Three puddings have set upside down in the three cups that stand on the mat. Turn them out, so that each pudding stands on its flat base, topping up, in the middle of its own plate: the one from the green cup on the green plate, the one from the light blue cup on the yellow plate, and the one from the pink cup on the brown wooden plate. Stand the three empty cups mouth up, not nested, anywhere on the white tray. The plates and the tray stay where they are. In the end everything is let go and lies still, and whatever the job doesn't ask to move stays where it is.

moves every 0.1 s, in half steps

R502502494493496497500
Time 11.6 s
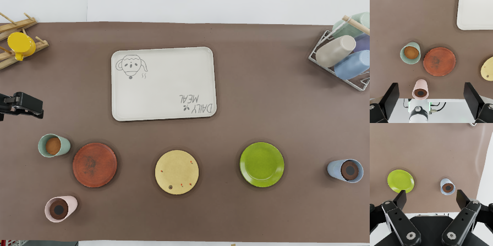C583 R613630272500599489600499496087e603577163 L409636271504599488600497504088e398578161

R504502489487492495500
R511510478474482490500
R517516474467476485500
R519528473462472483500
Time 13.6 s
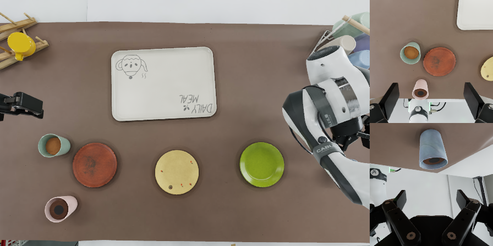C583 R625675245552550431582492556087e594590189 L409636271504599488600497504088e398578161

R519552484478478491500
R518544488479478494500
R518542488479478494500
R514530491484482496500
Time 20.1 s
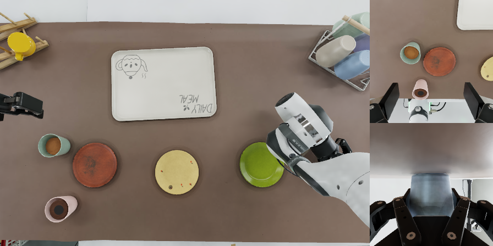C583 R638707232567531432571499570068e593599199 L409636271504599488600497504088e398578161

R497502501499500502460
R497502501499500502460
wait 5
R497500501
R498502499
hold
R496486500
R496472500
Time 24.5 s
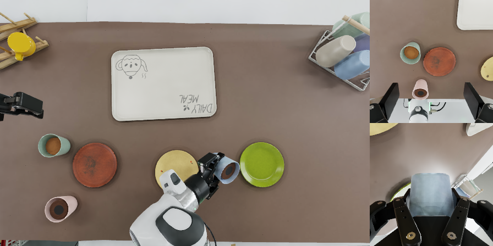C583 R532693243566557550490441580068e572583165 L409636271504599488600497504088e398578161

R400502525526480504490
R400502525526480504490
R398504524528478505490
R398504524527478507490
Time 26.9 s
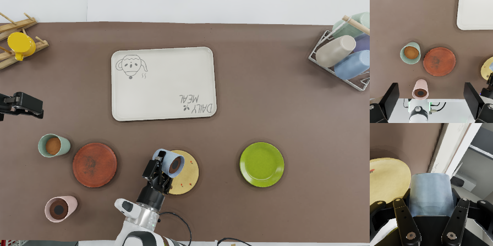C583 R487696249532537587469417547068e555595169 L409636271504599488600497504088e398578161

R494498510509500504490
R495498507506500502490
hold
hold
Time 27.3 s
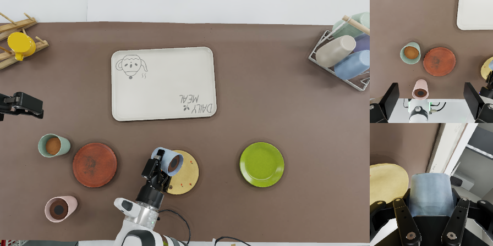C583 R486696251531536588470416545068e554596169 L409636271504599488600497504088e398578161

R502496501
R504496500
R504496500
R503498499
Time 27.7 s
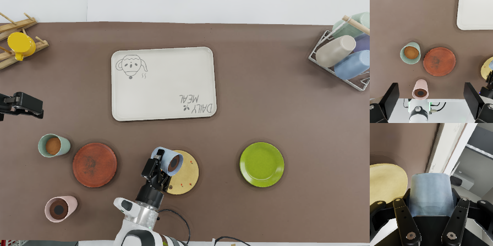C583 R486696251531535588470416544068e554596169 L409636271504599488600497504088e398578161

hold
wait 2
R500512500506504513490
R499526502510510528490
R501526503525526566490
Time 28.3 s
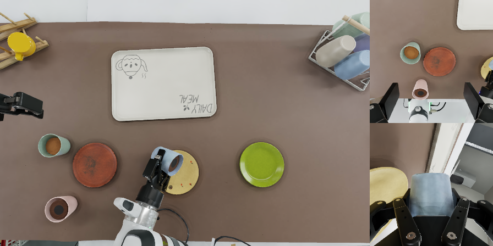C583 R486697251531535589480411542068e554596170 L409636271504599488600497504088e398578161

R502522501534538598490
R499512502542544616490
R499504502533534591490
R497500503538536595490
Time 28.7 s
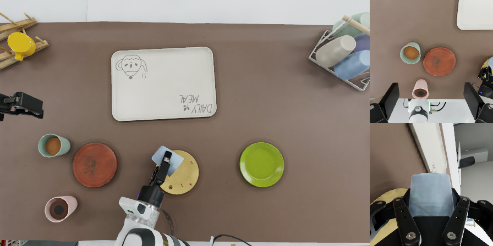C583 R486699251531534589534409523068e553597170 L409636271504599488600497504088e398578161

R499498502542538601490
R499500502534530582490
R499502502539532591490
R513496499534528576490
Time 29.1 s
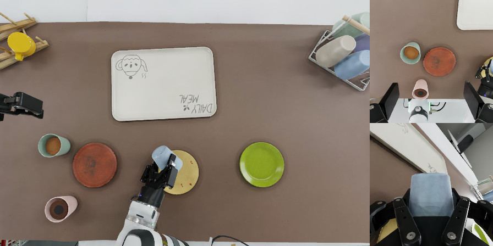C583 R486699251531531590570429501068e552598169 L409636271504599488600497504088e398578161

R527490496530524566490
R535486492522518552490
R541482488518514546490
R544476487516512545490
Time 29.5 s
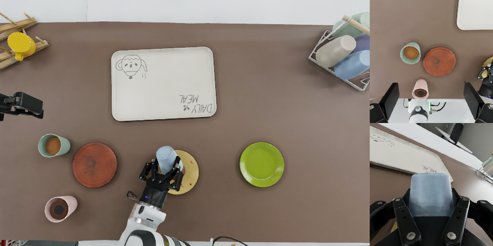C583 R489698250532528590589458481068e553597169 L409636271504599488600497504088e398578161

R548472489517512543490
R539462494513508533490
R531454497508504523490
R523434503504502517490
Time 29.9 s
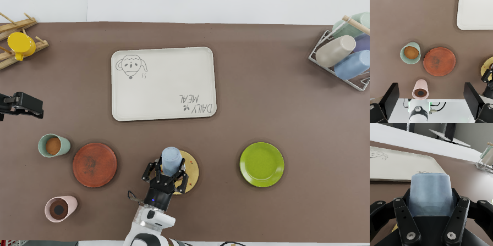C583 R492693250532526591593475474068e556594167 L409636271504599488600497504088e398578161

R519420506502502516490
R519408507502504518490
R520406508500504517490
R523438503497504514490
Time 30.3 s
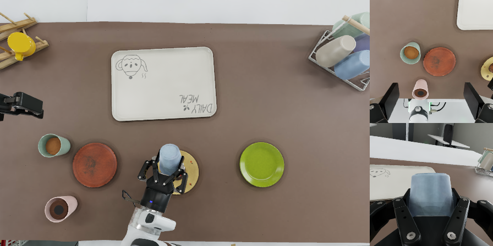C583 R492679252532524592594483472068e560589164 L409636271504599488600497504088e398578161

R525470497493502508490
R523498492490500504490
R521512491488500502490
R520514493488500502490
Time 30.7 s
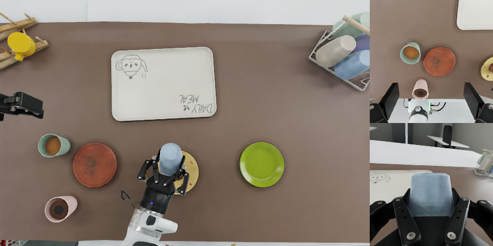C583 R492676252532524592595485471068e563587162 L409636271504599488600497504088e398578161

R517512494490502503490
R515506495493500502490
R510500496
R506498496
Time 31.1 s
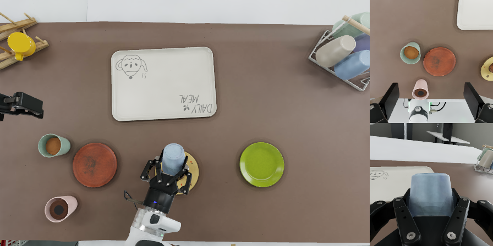C583 R494678252532527591595485471068e564586162 L409636271504599488600497504088e398578161

R501498496
hold
hold
hold
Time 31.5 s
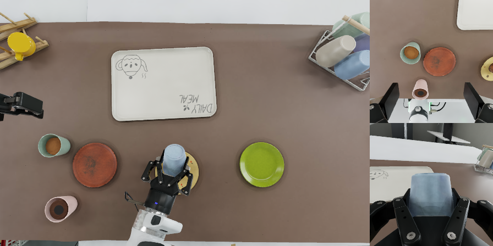C583 R495677251531527591595485472068e565586161 L409636271504599488600497504088e398578161

hold
hold
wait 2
R499502502485488457490
R499502502472476418490
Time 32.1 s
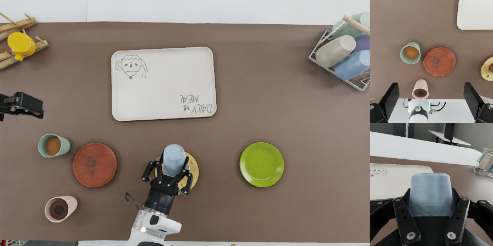C583 R495677251531528591594474476068e565586161 L409636271504599488600497504088e398578161

R497502501473478422490
R497500501468474408490
R497500501465470398490
R497500501471476415490
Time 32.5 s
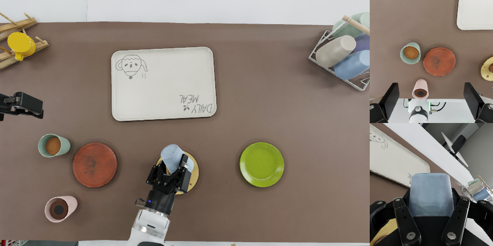C583 R495678251531529591572430498068e565586161 L409636271504599488600497504088e398578161

R497498503469472406490
R497498503467470394490
R497498503474476414490
R494498504471472405490
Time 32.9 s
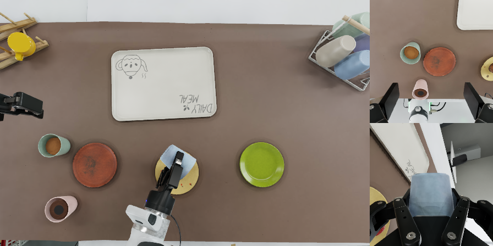C583 R495678251531530590530407520068e565586162 L409636271504599488600497504088e398578161

R494498504467468394490
R494498504475474412490
R495498507472472403490
R495498507469468393490
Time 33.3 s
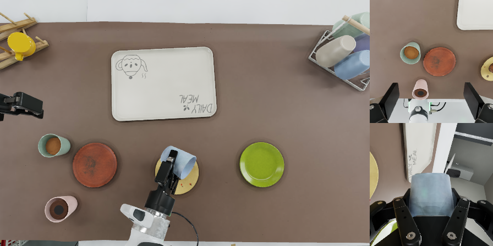C583 R496677251531530590478410538068e565586162 L409636271504599488600497504088e398578161

R493498506475474412490
R499498536485474434490
R505498564495474453490
R508502589498472461490
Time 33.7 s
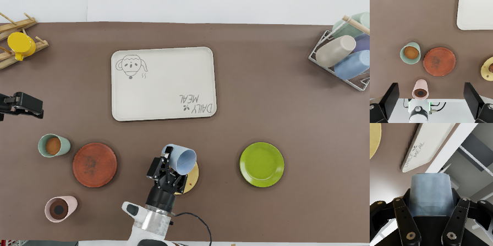C583 R496676255530528591444428541068e566586163 L409636271504599488600497504088e398578161

R514512600498472462490
R518518602496472466490
R515520598498472467490
R512524595499474470490
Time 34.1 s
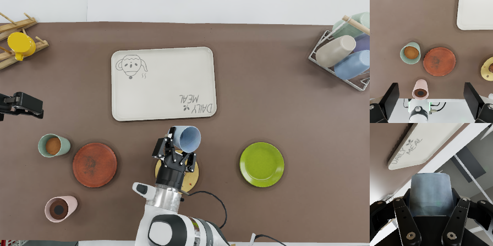C583 R500678269523527594428440535068e568586167 L409636271504599488600497504088e398578161

R510526594499474470490
R508530594498474471490
R505532595498476471490
R504532598498476471490
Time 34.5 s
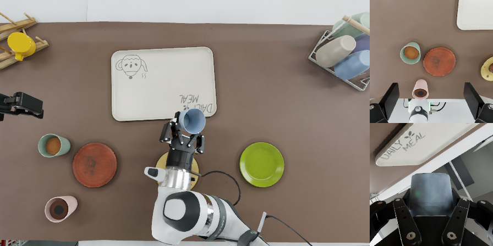C583 R503682282516526595417452527068e569588172 L409636271504599488600497504088e398578161

R501534600498476471490
R499536601498476471490
R499540601498476471490
R497542600498474471490
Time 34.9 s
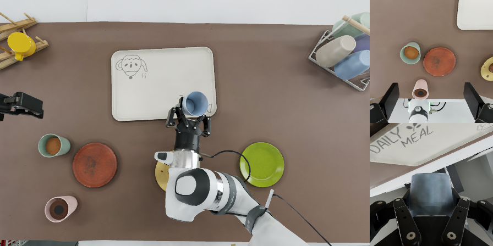C583 R506687295509527596409464519068e569591178 L409636271504599488600497504088e398578161

R497544600498474471490
R497548600499474470490
R497550600497472469490
R495554595498472467490
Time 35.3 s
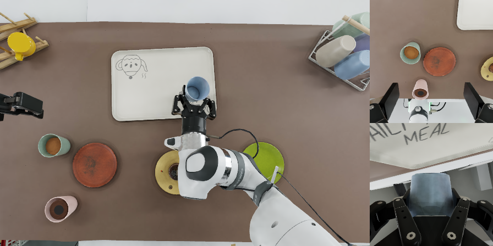C583 R508692306503528596403476510068e569595184 L409636271504599488600497504088e398578161

R494552586498472467490
R491544572500476472490
R488542558501478477490
R486538546501482481490
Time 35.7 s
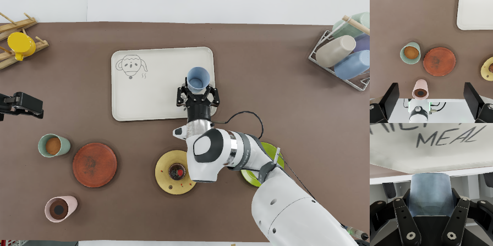C583 R510699316496531595400490499068e569601191 L409636271504599488600497504088e398578161

R485536537501484486490
R485532533501486487490
R485524526502488490490
R487522523501492492490
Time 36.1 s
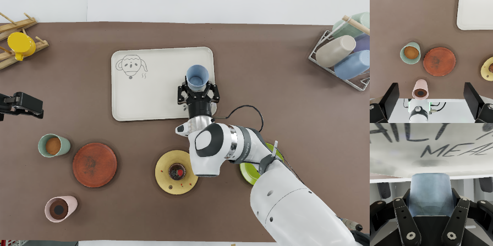C583 R510703319494532595400495495068e569604194 L409636271504599488600497504088e398578161

R486522518503492493490
R486522514502494494490
R486520514504494495490
R486518514503494497490
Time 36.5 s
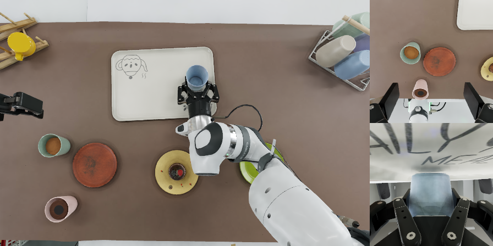C583 R510705319494532594400496495068e568605195 L409636271504599488600497504088e398578161

R486512514503494497490
R488508515503494497490
R489506513503494497490
R489506513503494497490
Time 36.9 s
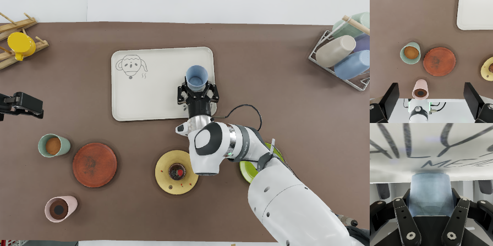C583 R510706320493532594400496494068e568605195 L409636271504599488600497504088e398578161

R487506510503494497519
R487506506503496497519
R490506503503498499519
R489504500503498499514
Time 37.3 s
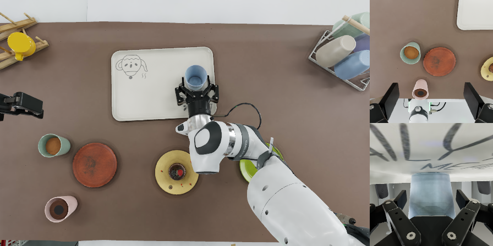C583 R510706321493532594400497493086e567606196 L409636271504599488600497504088e398578161

R492502499
R492500499
R492500499
R492500499
R494500500
R496500500
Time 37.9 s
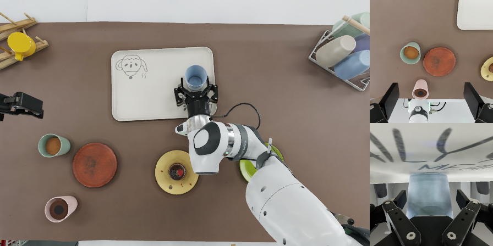C583 R509706320492532595400498492087e567606195 L409636271504599488600497504088e398578161

hold
hold
hold
hold
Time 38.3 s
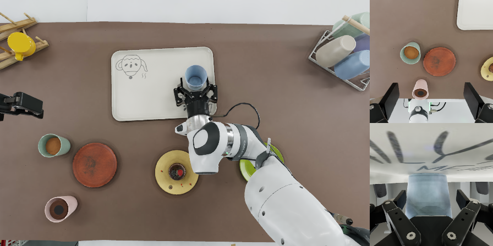C583 R508706320492531595400499492087e566607195 L409636271504599488600497504088e398578161

hold
hold
hold
hold
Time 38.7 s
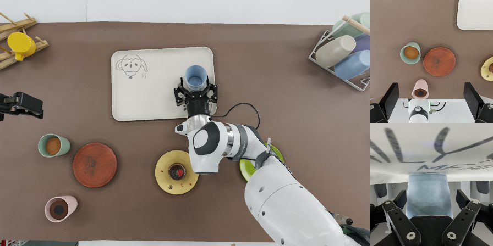C583 R508706321492531595400498492087e566607195 L409636271504599488600497504088e398578162

R501498492 L496502499492504503500
R500496485 L493502495485508505500
R502490473 L488512493470516510500
R505486459 L482520497460524514500
R508474441 L478536502455528516500
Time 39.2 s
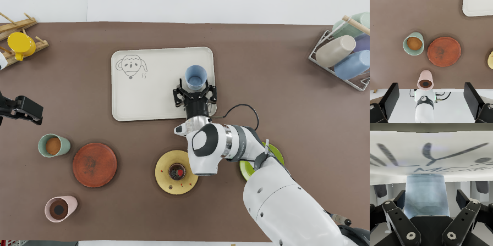C583 R507707319491530595400498492087e566606194 L407638268499597474600500498088e398580168

R515462424 L477550508452528518500
R521442414 L477564508450528517500
R528428408 L476570506450530517500
R542412422 L475574503450530517500
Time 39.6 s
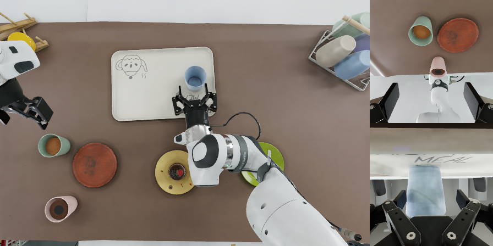C583 R507701311490530595401498490087e568600189 L404648267487587452599506484088e400588183

R554404435494504500500 L475578503451530515500
R564400452489504500500 L476580501453528516500
R571404462484504498500 L475582499454526514500
R575406469481502494500 L475582499455526515500
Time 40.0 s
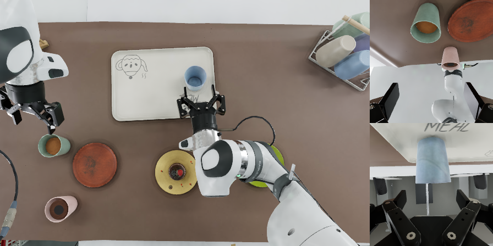C583 R512687307490531594401496491087e574591181 L400661265474572436595507469088e403598196

R577408475479502494500 L475582497455526515500
R574412476479502494500 L475582497455526515500
R570414476481502494500 L478582496455526515500
R566416479483500495500 L478582496455526515500
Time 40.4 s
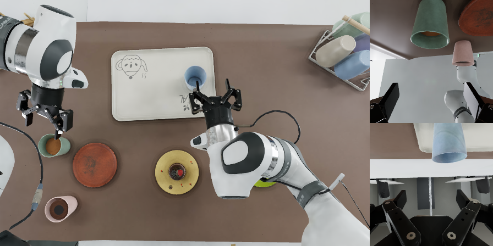C583 R521674307491538592400496492087e582584175 L397675263461554426590506456088e407610206

R565416478483500495500 L478582496455526515500
R564416480483498495500 L478582496456524513500
R563416482483498495500 L480582496458522513500
R562416484483498495500 L486554499470516510500
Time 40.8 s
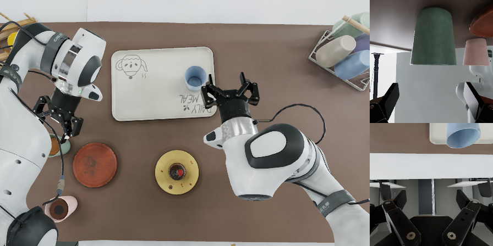C583 R530662308493545589400497493087e588580170 L394689262449536422584501446088e410621212

R562416484484496496500 L490526503483510506500
R562416486484496496500 L495500507492506503500
R562418486484496498500 L494482509
R562418484484494498500 L494478509
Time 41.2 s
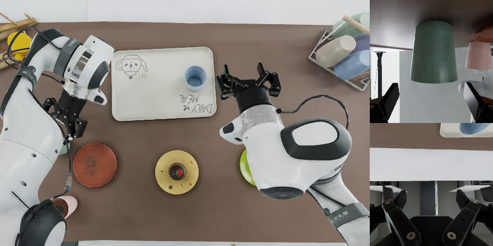C583 R539650311494551586400498494087e592578165 L394692262447531421583500444088e412626214

R562418484486494499500 L495480507
R565420483486494499500 L497488503
R565422483486494499500 L497494501
R547444480490492498500
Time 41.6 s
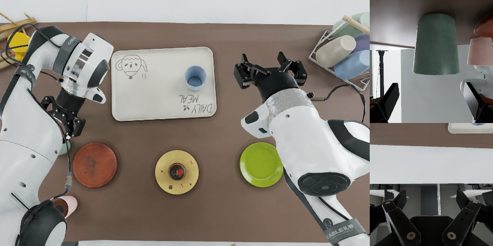C583 R546640312494557582400498495087e596576161 L393690262446531422582500443088e412626214

R547452480492494499500
R545460479490496498500
R546460482490496498500 L498504499
R533468481493496497500 L498504499
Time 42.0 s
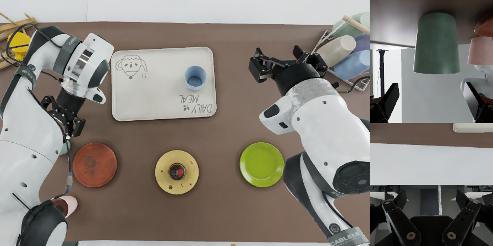C583 R554633313494561579400498494087e598576158 L393690262445530422582500443088e412626214

R530472480492496499500 L499504497
R527478481492496499500 L501504498
R526480482490494498500
R524480484492494499500
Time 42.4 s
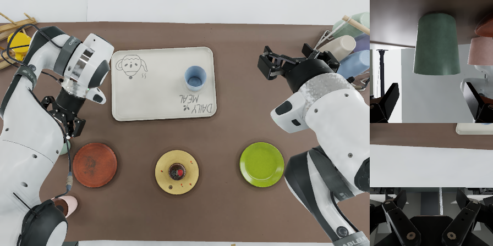C583 R558631313494564577400498494087e599575156 L393690262445530422582500443088e412626214

R521478485492494499500
R519478486494496498500
R519478486494496498500
R519478486494496500500
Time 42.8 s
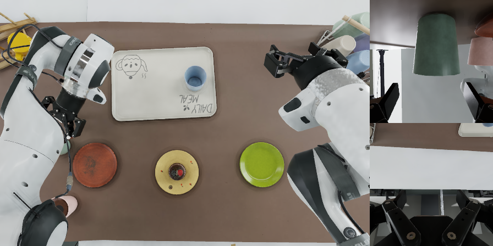C583 R561630313494566575400499494087e599575156 L393690262445530422582500443088e412626214

R514480486496494500500
R508482486497494501500
R501484486
R500486485
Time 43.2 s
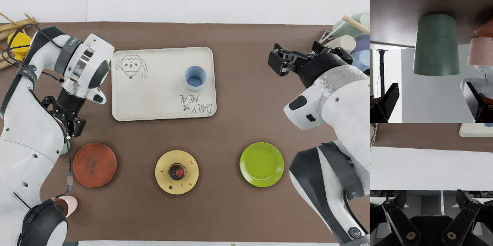C583 R562629313494567574400498494087e600575156 L393690262445530422582500443088e412626214

R500486485
R500486485
R501488486
R503492486
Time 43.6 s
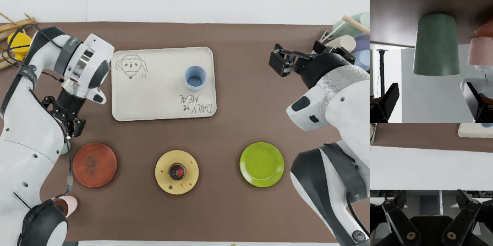C583 R562627313493567574400498492087e600575155 L393690262445530422582500443088e412626214

R502498490
R501506492
R500508496
R499506497
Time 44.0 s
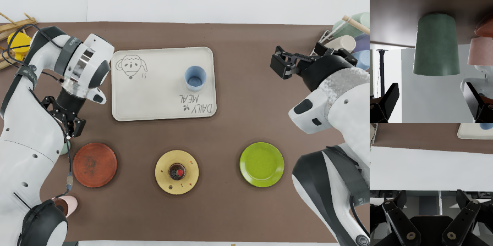C583 R562628311492568573400498491087e601575153 L393690262445530422582500443088e412626214

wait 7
L501514503
L502528505
L500554500
L497580497
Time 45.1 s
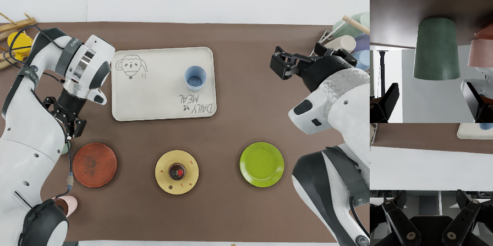C583 R562628311492567573400498491087e601575153 L393693262445530422581500442088e412627214

L488584482
L481576471
L479558466
L484536474503494497500
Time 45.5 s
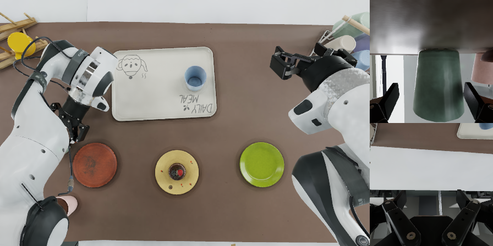C583 R562627311492567573400498491087e601575153 L390704259443528423581500441088e412628215

L487520473504494495500
L491510475504494495500
L491508475506494496500
L493508476506494496500
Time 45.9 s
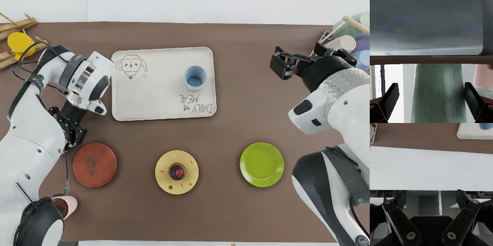C583 R562628311492567573400498491087e601575153 L388705256444528422581499441088e410626214

L493510476506496496500
L494512478505496498500
L495512479505496498500
L497510480505496498500
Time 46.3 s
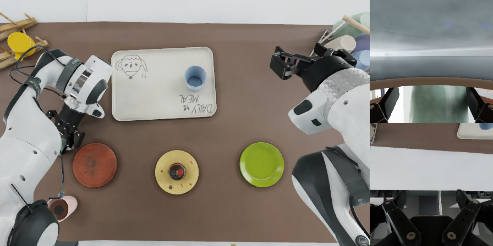C583 R562628311492567573400498491087e601575153 L386706254444528422581499441088e409623213

L500508485506496496500
L502506490506494496500
L504504495506494496500
L506504496506494496500
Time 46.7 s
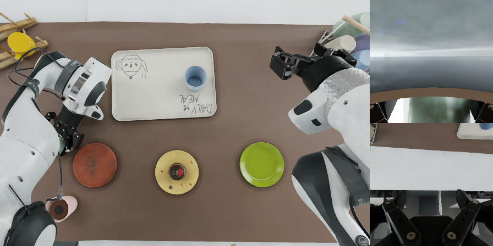C583 R562628311492567573400498491087e601575153 L385707252444528422581499441088e408622213

L508504497506494496500
L508506497505496498500
L505504498505496498500
L504502500
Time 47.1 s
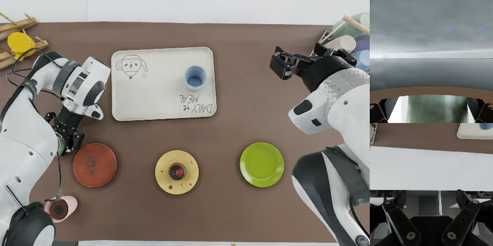C583 R562628311492567573400498491087e601575153 L386707252445530422582500443088e408621212

hold
hold
hold
hold
